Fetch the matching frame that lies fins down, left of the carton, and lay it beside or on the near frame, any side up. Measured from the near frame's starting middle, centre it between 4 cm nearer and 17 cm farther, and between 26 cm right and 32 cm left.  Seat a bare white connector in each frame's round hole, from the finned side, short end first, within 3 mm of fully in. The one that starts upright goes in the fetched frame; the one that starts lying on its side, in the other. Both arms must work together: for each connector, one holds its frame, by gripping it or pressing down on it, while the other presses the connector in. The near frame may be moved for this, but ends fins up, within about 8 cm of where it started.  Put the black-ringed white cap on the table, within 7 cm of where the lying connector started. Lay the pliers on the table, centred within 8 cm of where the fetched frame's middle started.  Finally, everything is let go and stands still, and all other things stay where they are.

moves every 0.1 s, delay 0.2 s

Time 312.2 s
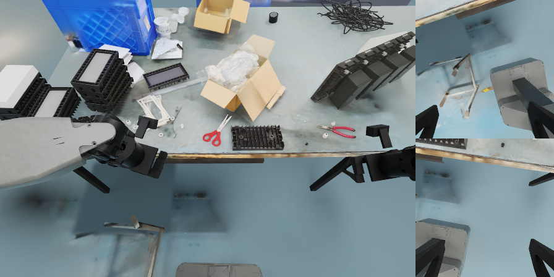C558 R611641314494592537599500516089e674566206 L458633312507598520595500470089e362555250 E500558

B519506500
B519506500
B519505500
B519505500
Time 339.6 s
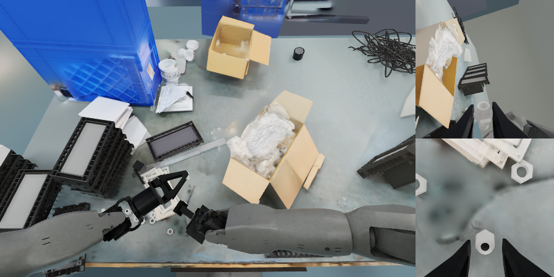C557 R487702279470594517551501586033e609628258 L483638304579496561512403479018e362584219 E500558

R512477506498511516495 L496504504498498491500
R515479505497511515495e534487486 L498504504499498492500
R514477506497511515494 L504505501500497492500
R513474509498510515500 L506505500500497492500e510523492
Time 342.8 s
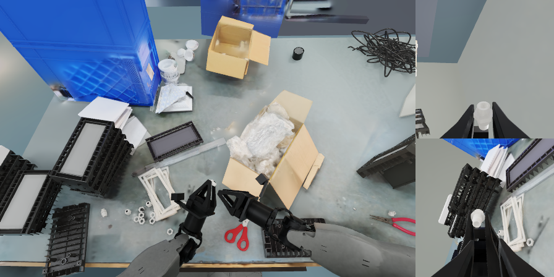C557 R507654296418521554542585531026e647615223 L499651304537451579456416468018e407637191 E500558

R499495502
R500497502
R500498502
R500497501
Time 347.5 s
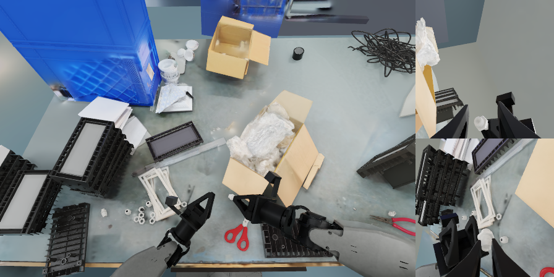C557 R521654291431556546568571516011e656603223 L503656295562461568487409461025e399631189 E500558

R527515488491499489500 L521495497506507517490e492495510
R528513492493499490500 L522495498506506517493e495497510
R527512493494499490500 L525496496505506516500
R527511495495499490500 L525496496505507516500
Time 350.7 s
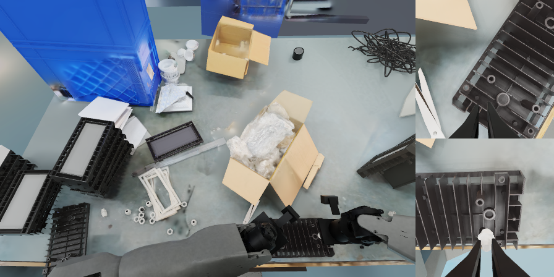C557 R592687271500600502600500500011e669579215 L554690273543586525556496417009e425643232 E500558

R500507498 L500503508
R500507497 L501505501e497492516
R500504497 L501503499e497493515
R499501498 L500498504
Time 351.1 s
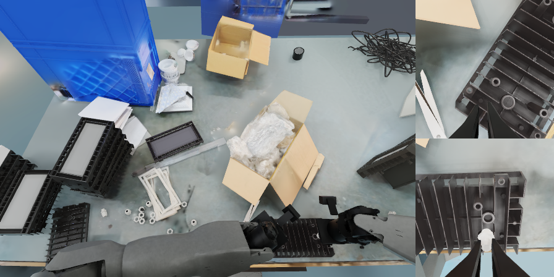C557 R592689271501600501600499500011e668581216 L554692276541586529558500418009e425641239 E500558

L499495511
L500498502
hold
hold
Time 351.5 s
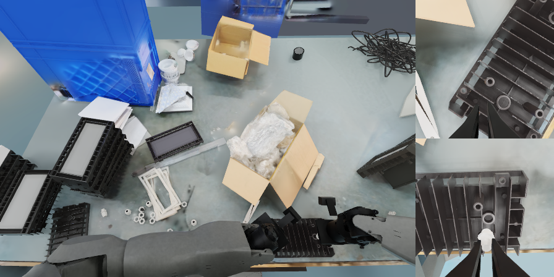C557 R592689271501600501600499500011e668581216 L554691277542586529557499418009e425640241 E500558

R501501499 L500502500
R501502500499499500500 L500505500
R502502501498498500500 L500507500e498494513
R501502502 L501507499e498492516
R501501503499499500500 L501505503
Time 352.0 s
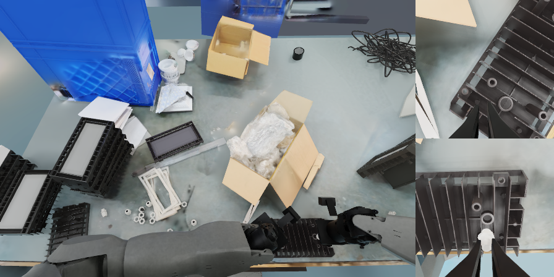C557 R593691270501600499600499502011e668582216 L554693276542586529558500418009e425640242 E500558

R501501502499499500500 L500503506
R500500502 L500505502
R499499503 L500506500e499494511
R499498502 L500507501e499494512
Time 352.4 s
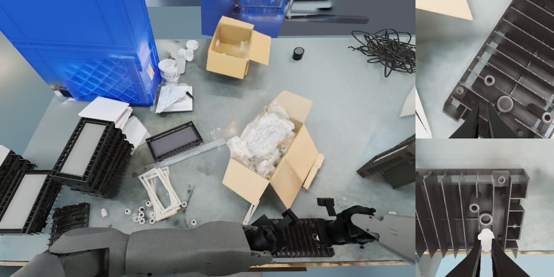C557 R593692270501600498600499503011e667582216 L554696277541586529557500418009e425638246 E500558

R500498502e501496506 L500505502
R500500500 L500500500
R500500500500500500500 L500500500
hold
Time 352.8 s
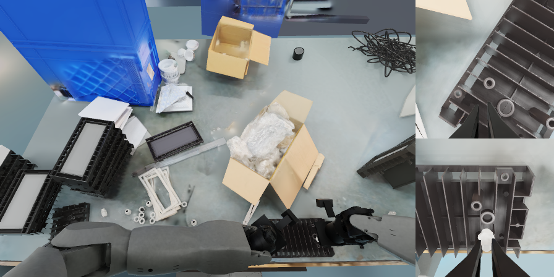C557 R592692269500600496600500504011e667583217 L554697277542586530557500418009e425637248 E500558

hold
L500502499
L500504499
L500503500
L499503500
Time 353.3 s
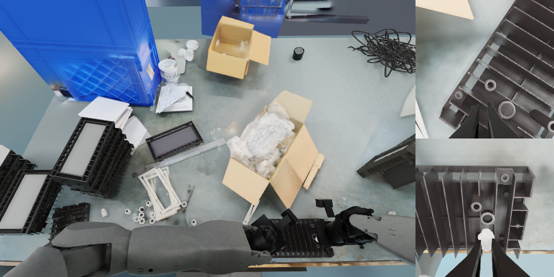C557 R592693269500600496600500504011e667582217 L554698277542586530557500418009e425637248 E500558

L499502501
L498502500
L498502500
L498502501
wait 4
R500501502
R501503504
R501504506501500500500
R499504507
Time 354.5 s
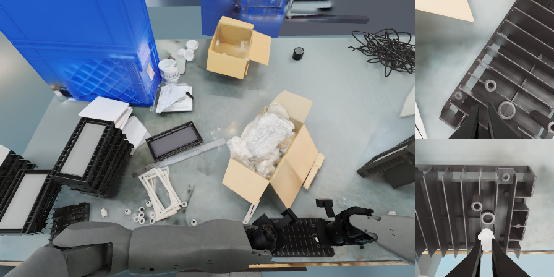C557 R593693270501600497600499503011e667583217 L555698277542586530558500418009e425637249 E500558

R499504505
R499504504
R499505502
R498506500
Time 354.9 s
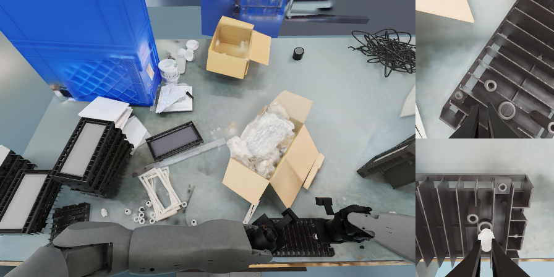C557 R594695272501600498600499503011e667584218 L555698278542586530558500418009e425637249 E500558

R499507499
R500507499
R500507500e499501506
R500507501e499500506
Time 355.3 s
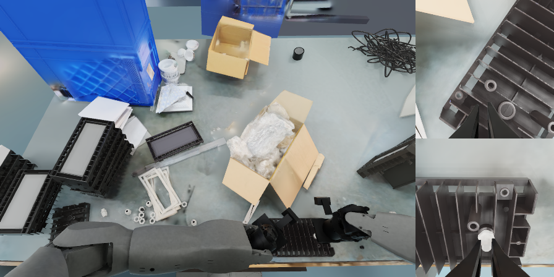C557 R593697272501600498600499503011e666585218 L555698278542586530558500418009e425637249 E500558

R500500500
R500500500
hold
hold
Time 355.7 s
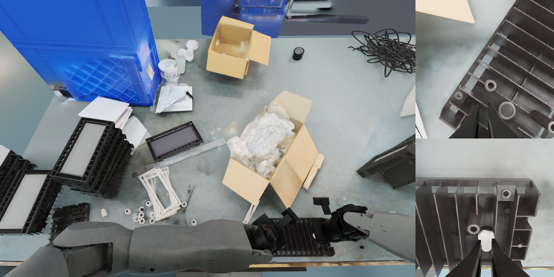C557 R593698273501600498600499504011e666585220 L555698278542586530558500418009e425637249 E500558

R500501499500500500514
R500501500500500500514
R500501499500500500509
hold
hold
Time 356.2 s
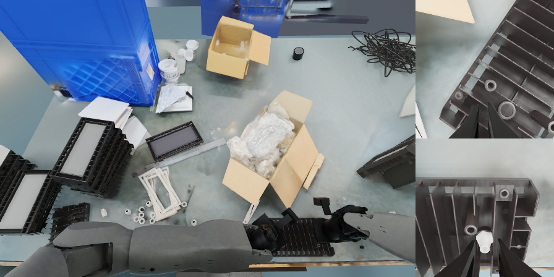C557 R594698272501600498600499503023e666585220 L555698278542586530558500418009e425637249 E500558

hold
R499489500 L494486500500500499518
R499480500 L488471501501499498518
R502475501501496501500 L477476505501499498510
R508476503502493501500 L474484508
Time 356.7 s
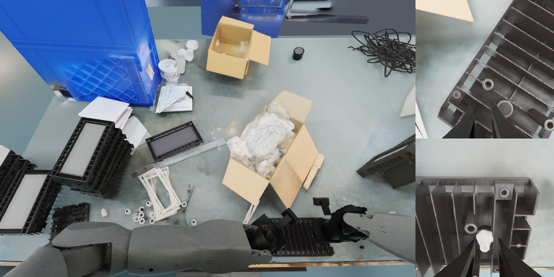C557 R591696271500600497600500503023e667583219 L552696276542586529557500418025e422636248 E500558

R515481508503490502500 L473490511
R519486511504489503500 L471492515
R523491511504490503500 L473491517
R526494510503491502500 L474490517e474479509
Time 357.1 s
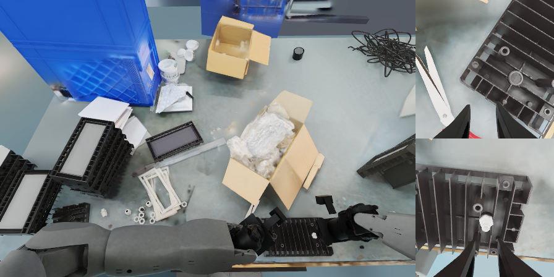C557 R594689273495600500598505517023e669577217 L541694277542587528557499418026e412631248 E500558

R527497511502492500500 L475490518503500498500e476478510
R527498511501493500500 L475489522503500498500
R524498511501494501500 L475491520
R526498511502495500500 L475492518
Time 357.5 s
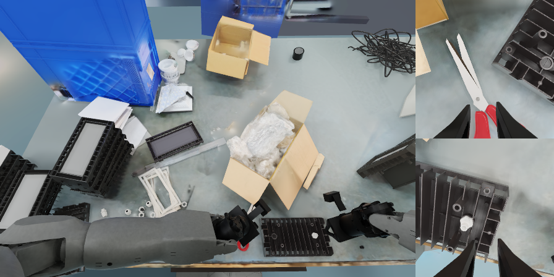C557 R602689276491600502595508530023e671571215 L531692284543585530558499418026e403624250 E500558

R526499511502495499500 L477491520
R526500510501495500500 L477490522
R526500509500495500500 L478490523
R527499509501495499500 L479490523502501499500
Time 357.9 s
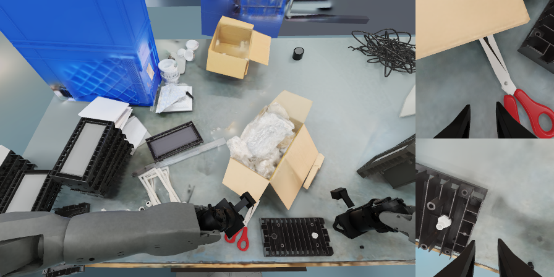C557 R609689280488599503592510538023e672568214 L521692289543586529558499418026e395618250 E500558

R526499509501496499500 L479489524
R525499509501496500500 L479489526
R526499508501496500500 L480489526
R527499508501496499500 L481489526502501500500
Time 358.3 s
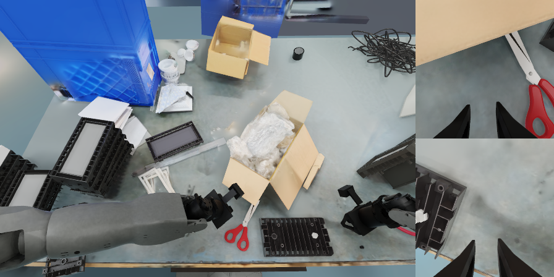C557 R618690282487599502589511545023e672566213 L513690295544585528556498417026e389612251 E500558

R526499508501496499500 L482489527
R525499508501496499500 L482489528
R525498507500496500500 L482489528
R526498506500496499500 L483489528501501500500
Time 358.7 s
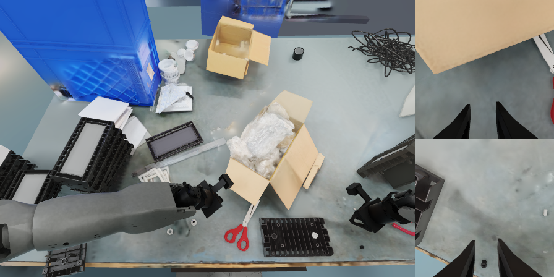C557 R626691285487599502585510551023e673564213 L505689303544586527555498417026e385606252 E500558

R527498506501496499500 L484488529
R526498506501496499500 L485487531
R526497505500497499500 L486487530502501500500
R526497506500497499500 L486487530
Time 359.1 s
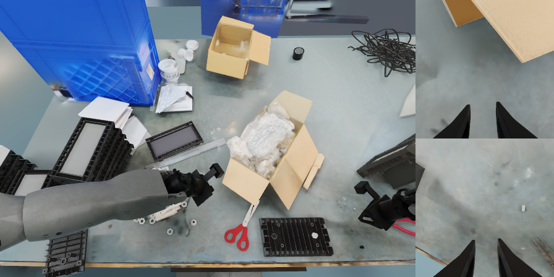C557 R635691287486599502581511557023e673563212 L498687312543586526554498416026e383601254 E500558

R525496506501496499500 L487486531
R526496506501496498500 L488487531502502500500
R526496504501496498500 L489487531
R526496504501496499500 L489487532
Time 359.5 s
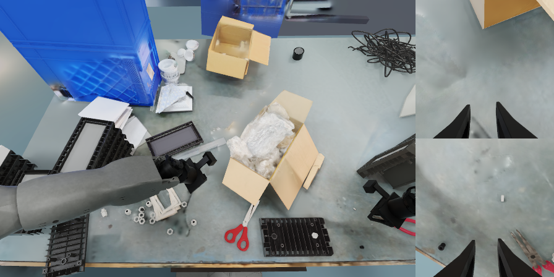C557 R643691288487599500578510562023e673562212 L492685321544587524553497415026e382598256 E500558

R526495504500496499500 L490487531502501500500
R527494504500496498500 L491487530502502500500
R526494504501496498500 L492486532502502500500
R525494503501495498500 L493486533502502500500
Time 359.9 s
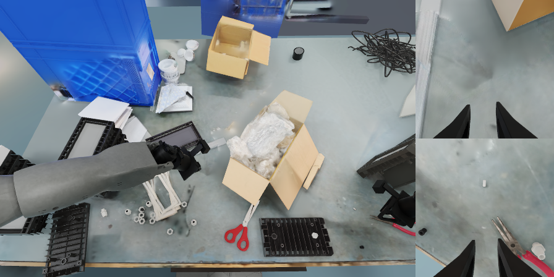C557 R652690289488599499574510567023e673561212 L486683332543587524552498415026e382594260 E500558

R526494502501495497500 L494487532501503501500
R526494502501495497500 L497486532501503501500
R526494502501494497500 L499487533502503500500
R526494502501494496500 L499488532502503500500
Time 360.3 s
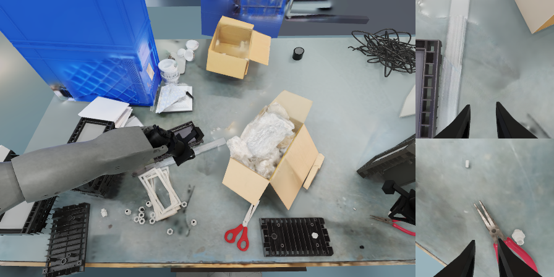C557 R661689289490600499568507573023e673560211 L481681344542588523550498413026e383591264 E500558

R517495501501497497500 L501491520
R513498501501496496500 L502492519501503501500
R513501501501494495500 L502495519500504501500
R512501501501493496500 L505495519501504501500e511502511
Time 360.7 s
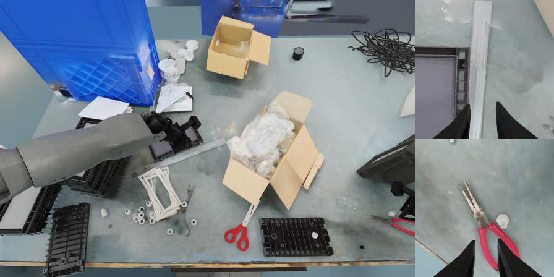C557 R668689289495600499563504578023e674559211 L478679352541589521548499412026e386590269 E500558

R507500500500497498500 L505492516502503500500e507503505
R503504499 L506498507
R502507499500500499500 L506504502
R501508499 L506505501500502500500
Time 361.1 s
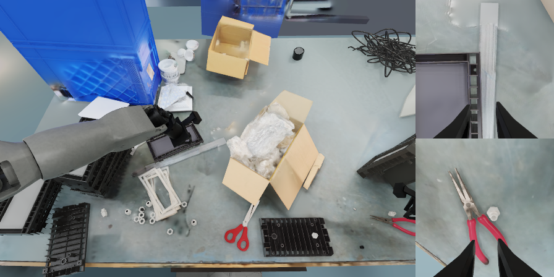C557 R671689290499600500558500581023e673560211 L477679358540589520545500411026e388591271 E500558

R500507500 L506504501
R501505501 L507500504
R502505500 L507499503
R501506500 L507501502
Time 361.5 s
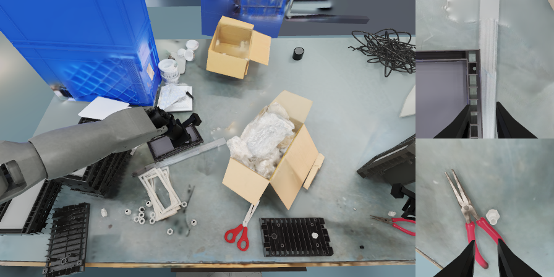C557 R671691290499600500558500581023e673561212 L477683358539590519545499411026e390592272 E500558

R501506499 L506502501
R501503499 L506499501
L506496501
L506494502
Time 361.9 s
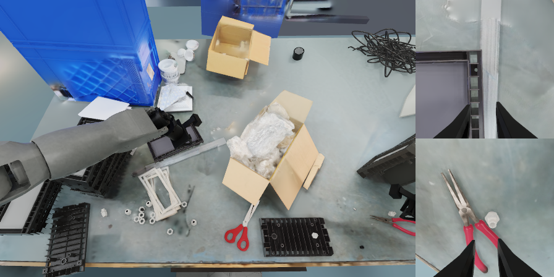C557 R671693290499600500558500581023e673563212 L477685358539590519545499411026e390592272 E500558

L506494503
L506494503
L506495502
L504497501
L501498501
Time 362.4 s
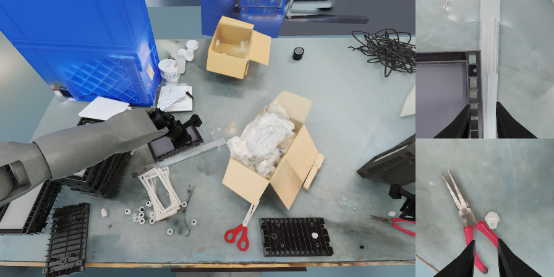C557 R671693290499600500558500581023e673563212 L478685358540590519544499410026e391593272 E500558

hold
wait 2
R500504504500499500500 L497506501
R500507508 L495511501501498501500
R498508509501499500500 L495512500
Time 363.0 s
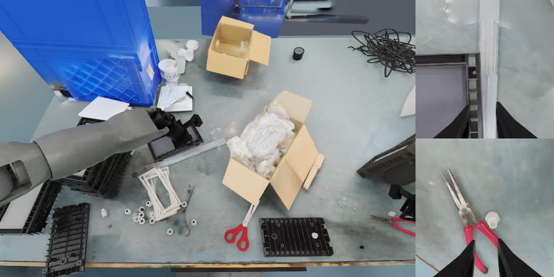C557 R672694290500600500558500581023e673563213 L478684358540589519544500410026e391593272 E500558

R494508506 L497513497
R496507503 L498511498499499500500
R498507501 L498509499e503509496
R499507501 L499509498499499500500e503509495
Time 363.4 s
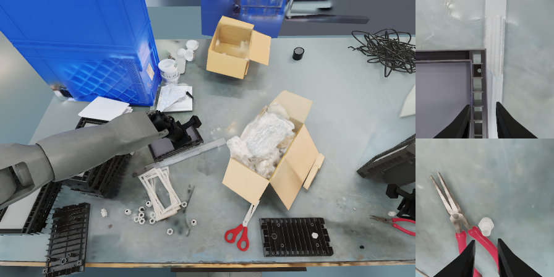C557 R672697292500600501557499582023e672566214 L477688359539590521546501411026e392595272 E500558

R498505501 L499509496
R498505501 L500507498
R498505501 L500507499
R499504500 L500506499
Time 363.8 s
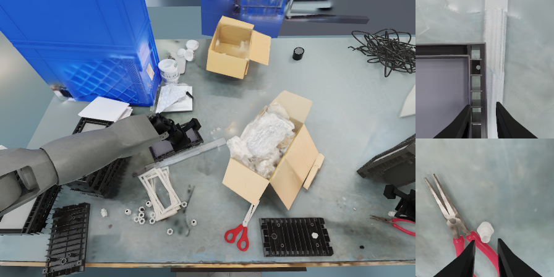C557 R672699292500600501557499582023e672568215 L476691359539590521546501411026e392597271 E500558

R498502500 L501503499
R498501500 L501501498
hold
hold
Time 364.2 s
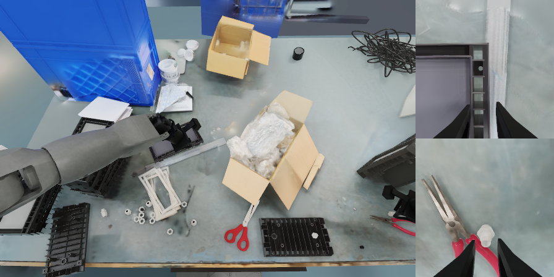C557 R672701292500600501557499582023e672568215 L476692359539590521546501411026e393597271 E500558

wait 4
R499500501 L498504499500499499500
L497509497500498499500
R498500501 L497510496
R499500501 L498509498
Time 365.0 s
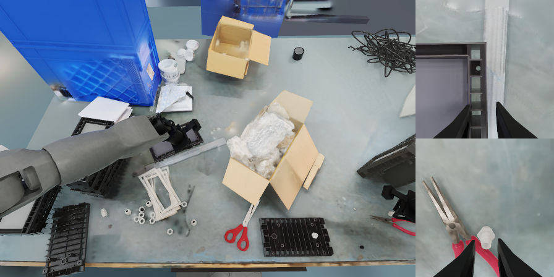C557 R671701292500600501557499582023e672569215 L476694358539590521547500412026e393598271 E500558

R499500500500500500476 L500503501500500500475
R499499500500500500476 L501500501501500500475
R500499500500500500490 L501499501501500500488
R500499500500500500491
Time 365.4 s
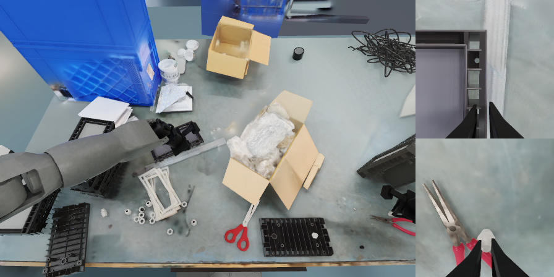C557 R671701292500600501557499582010e672569216 L475697357539590521548500412005e393599270 E500558

R500499500500500500491 L500499501
R500499500500500500491 L500498501
R502488499 L500492501
R503477499 L500485501
R493474500498500502491 L500482500
R488475501496500503491 L498479502
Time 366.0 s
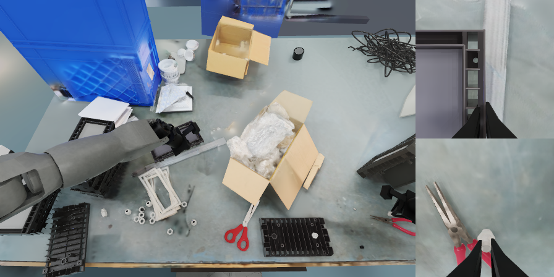C557 R669699291498600501556500583010e672568215 L476696356539590521547500412005e393599270 E500558

R477482507497500504491 L497477505500498499496
R470489508498499505491 L499477504499497497496
R468494506499498505491 L501478500497495494496
R467496506500499505491 L501480497495494492496
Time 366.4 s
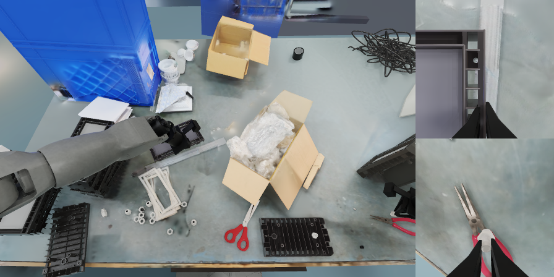C557 R664692291495600495556507582010e673564214 L476690356540589521549498413005e390597269 E500558

R467495505500499505491 L501479493495493492496
R468494506500499504491 L501479490495493492496
R469494507500498504491 L505476486494494491496
R468494508501498505491 L505476485494494492496
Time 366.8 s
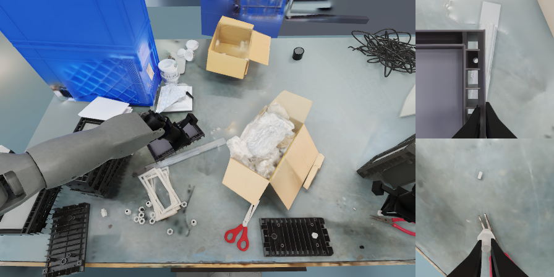C557 R652692291489599494555511583010e672566215 L478681354548586518556486418005e387596266 E500558

R467493507501499506491 L506474485494493492496
R467493506501499506491 L508473484494493491496
R469492506501498505491 L509474481494494491496
R469492507501498505491 L509475479494495492496
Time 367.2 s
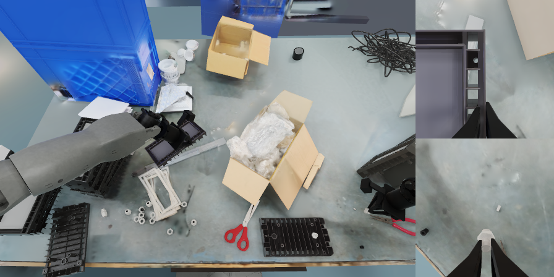C557 R639690293482598494552515584010e672567216 L481672348557580516561471426005e383595261 E500558

R468491507502498506491 L510475479494495491496
R468491507502498506491 L511474479494494491496
R469490506502498506491 L511476479494494491496
R469490506502498506491 L512477478494495491496e489490490
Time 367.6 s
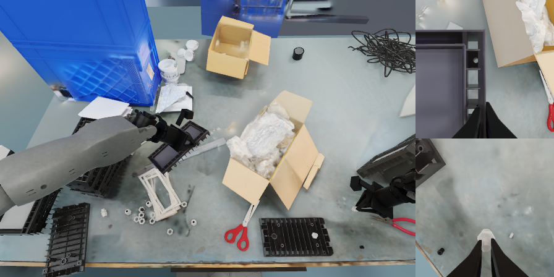C557 R628688294475597494549518585010e672568217 L486662341565574515563458435005e379594255 E500558

R468488507503498507491 L512478478494495491496e489489491
R469487506503498507491 L511474483495495491496
R470486505503498508491e499505498 L511476483495495491496
R470486506503498508491e499505498 L511479483495495491496
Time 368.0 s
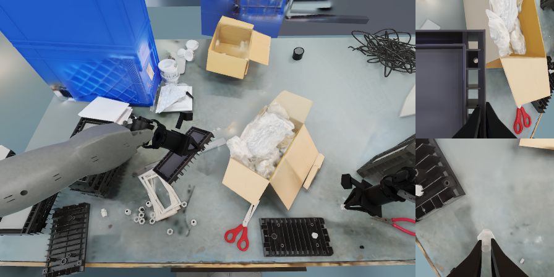C557 R616685295467594496545520587010e671569218 L491655332573567514562445444005e375592251 E500558

R467487502503497509491 L512483482495496491496
R466492491501497509491 L511485483495496491496
R469489494502497509491 L510487484495496492496
R472484501504497510491 L509487485496496492496
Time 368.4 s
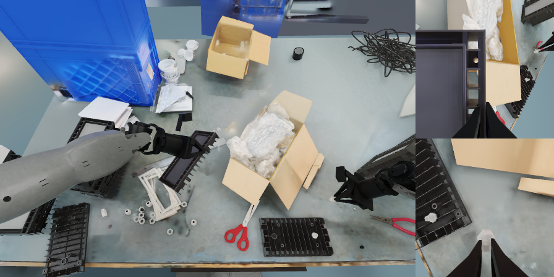C557 R604680297457590499540520589010e671570218 L495648326579559515558434453005e373592247 E500558

R472480504505497511491 L509488486496496493496
R470478503505497512491 L510487487496497493496
R481485501503498507491 L507490492498498495496
R481484501504498508491 L506491493498498495496
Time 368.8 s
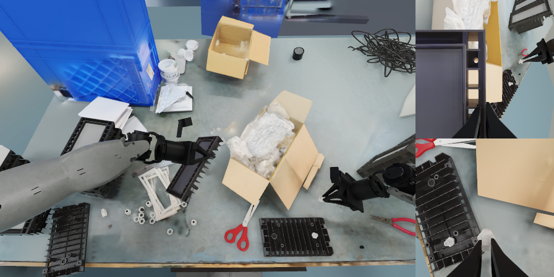C557 R592673298443582502533520592010e671571218 L499645320584553515554426460005e372592244 E500558

R476479501505498512491 L506491492497497494496
R476479501505498512491 L506491492497498494496
R477478500505498512491 L508491490497498493496
R475476501506497514491 L510490489496497492496
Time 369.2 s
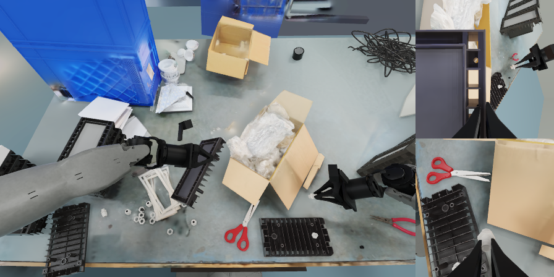C557 R583666298432573505527519594010e671570217 L501643317586548516551421465005e371592242 E500558

R481481500505498511491 L508491491497498494496
R480482500505498512491 L508492490497498493496
R474478500507497515491 L509490489496496491496
R481484500505498511491 L507491491497497493496
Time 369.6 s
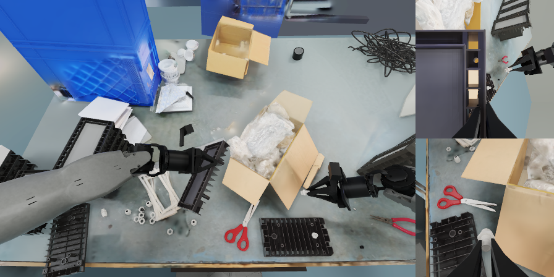C557 R574659298420560508522516596010e671571217 L504641313589542518545416470005e371593240 E500558

R481485500504498511491 L508493488496498493496
R476483501506498514491 L510492488496497492496
R471482502507498516491 L512490486495496489496
R471485501506498515491 L513491484495496489496
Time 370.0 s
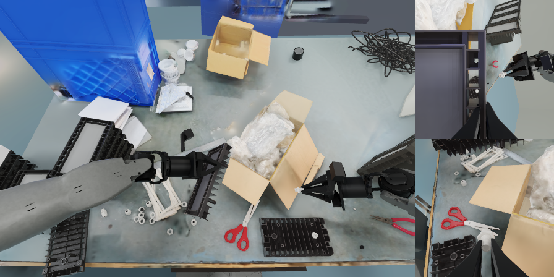C557 R566652298411544510516511598010e670573218 L507639310592534521538410477005e371595238 E500558

R471487501505498515491e491526502 L512492485494495489496
R471488502505498515491e490529502 L512491484494496488496e503512487
R468492500505498516491 L513490484495496488496e504514486
R466497497504498515491 L514490484495495488496
